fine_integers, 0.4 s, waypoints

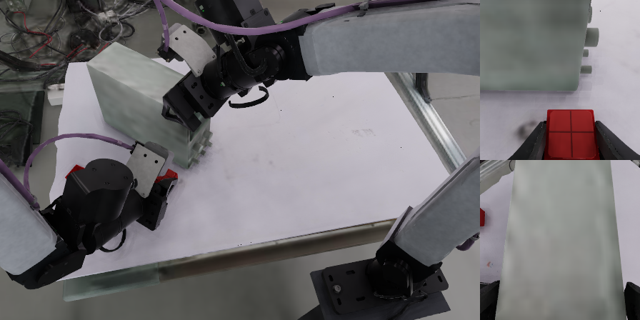R 331 -35 149, 43 49 -76, 75 -66 0, 89. L 240 16 40, 65 -59 -48, -67 -74 0, 30. Camera -80 8 569, 53 -21 -82, -21 -97 11
33062,-3538,14874,-24685,-11078,-9159,8923,24009,1622,4039,22589,-8654,13446,3039

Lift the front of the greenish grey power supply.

33112,-3331,13852,-24763,-11058,-9031,8686,23989,1651,3978,22615,-8667,13421,1396
